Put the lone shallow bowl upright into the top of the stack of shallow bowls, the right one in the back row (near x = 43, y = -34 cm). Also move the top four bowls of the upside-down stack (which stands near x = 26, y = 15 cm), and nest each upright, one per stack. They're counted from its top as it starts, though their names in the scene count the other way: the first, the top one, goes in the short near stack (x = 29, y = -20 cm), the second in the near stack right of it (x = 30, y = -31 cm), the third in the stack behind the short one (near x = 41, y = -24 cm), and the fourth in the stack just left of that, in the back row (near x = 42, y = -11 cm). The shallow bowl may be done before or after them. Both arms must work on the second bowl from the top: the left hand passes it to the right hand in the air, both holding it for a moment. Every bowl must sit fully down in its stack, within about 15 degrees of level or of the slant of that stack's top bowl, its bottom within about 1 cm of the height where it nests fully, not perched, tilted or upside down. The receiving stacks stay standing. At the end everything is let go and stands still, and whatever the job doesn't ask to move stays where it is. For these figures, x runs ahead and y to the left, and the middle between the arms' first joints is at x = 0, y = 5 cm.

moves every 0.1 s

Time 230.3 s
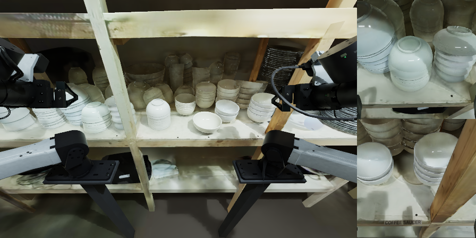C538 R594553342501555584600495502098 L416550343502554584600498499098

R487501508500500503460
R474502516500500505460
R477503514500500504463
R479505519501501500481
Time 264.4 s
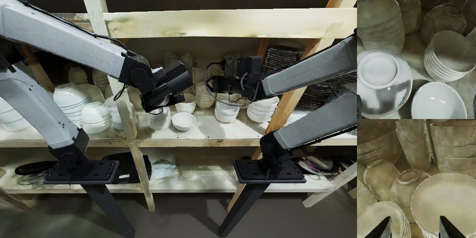C538 R542564398451524584587521544039 L493566368508552585595471509097

R488511482502497488500 L493494485
R486511483501496486500 L491493483502500502500
R482513481499494484500 L486495479501501504500
R483509484500495486500 L489494481502501503500
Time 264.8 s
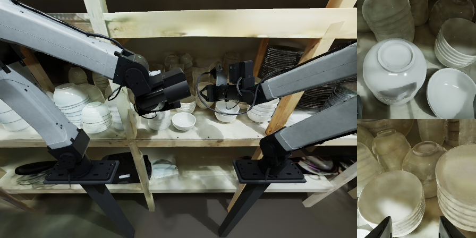C538 R536572389449536578585511551039 L490566361506554584598480506097

R483504484502494486500 L489493481502501502500
R481503482502493485500 L486495478502501504500
R483498487503494487500 L489494482502501502500
R482493488504494488500 L490493482502501501500
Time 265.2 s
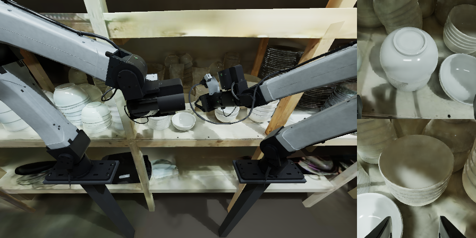C538 R530579380449549570581500559039 L485567355504556583599489503097

R479492486504493487500 L486494480501502503500
R480491489504494490500 L489494482501502502500
R480492490504494489500 L489494482501502501500
R481495490502494488500 L486496482501502503500
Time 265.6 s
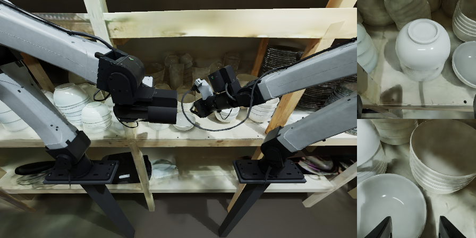C538 R525582373450559563574491567039 L480566348502556583600498499097

R481496491502494489500 L487496483500502502500
R482491495504495493500 L493498489
R483489497504496496500 L498498494500499497500
R484488498504496497500 L499498497
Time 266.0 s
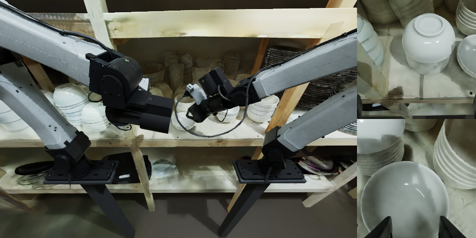C538 R520584368451564559567485572039 L478566345502557582600500498097

R485488499504497498500 L499498498
R486488500503497498500 L500498498
R487488501503497499500 L500498498
R487488502503498499500 L500498498
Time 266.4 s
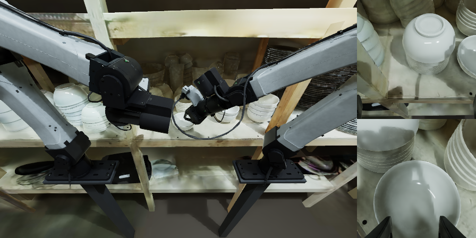C538 R518584365451566557564483575039 L478566345501557582600499499097

R487488501503497499500 L500498498
R488488501503498500500 L500498498
R490488503504498501500 L500498498
R492488505504499501500
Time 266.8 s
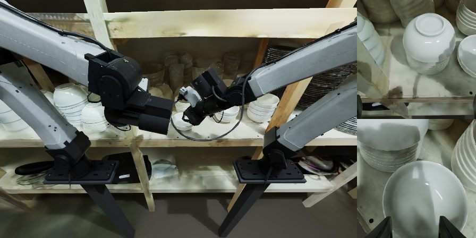C538 R516585364451567556562482576039 L477566345502557582600499498097

R493488506503500501500
R493488506503500501500
R492488506503500501500
R493487506503500501500
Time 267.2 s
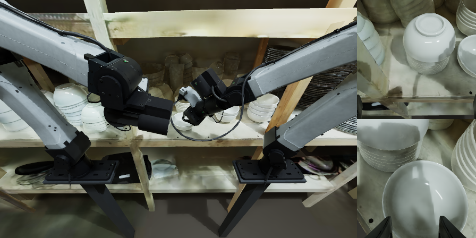C538 R516585364451567556562482576039 L477566345502557582600499499097

R493487506503500501500
R493487506504500502500
R493487506504500502500
R493487506504500502500
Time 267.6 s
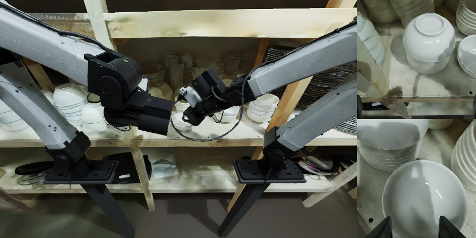C538 R516585364452567556562481576039 L477566345502557582600499499097

R493487506503500502500
R493487506503499502500
R493487506503499502500
R493487506503499502500
R493487506503500502500
R493487506503500502500
R493487506503500502500
R493487506503499502500
R493487506503499502500
R494490505503500502500
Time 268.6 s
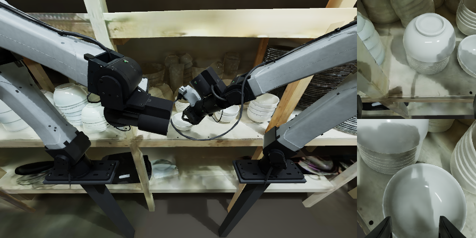C538 R516584364451567556562481576039 L477566345502557582600499499097

R495491505
R495491505
R495491505
R495491505
R495491505
R496493504
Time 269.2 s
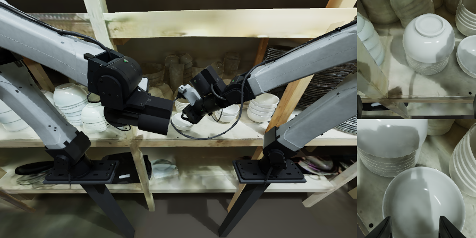C538 R515583365451566557562481576039 L477565345502556583600499498097

R497495503
R499498502
R499498501
R499498501
R489507502
R478515503
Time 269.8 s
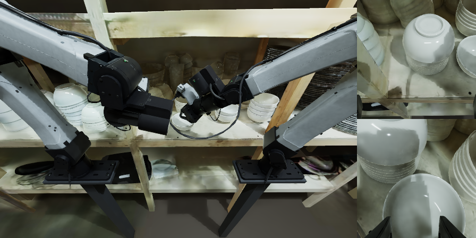C538 R512583366450564558562480576039 L478565345502556583600499498097

R474521501
R478521501
R482514502
R488513502
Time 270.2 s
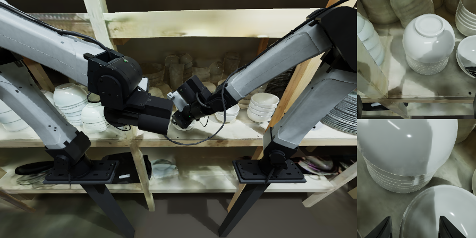C538 R505590366450565557561479577039 L478565345502556583600499498097

R493512502
R497510501
R500511500
R501511500
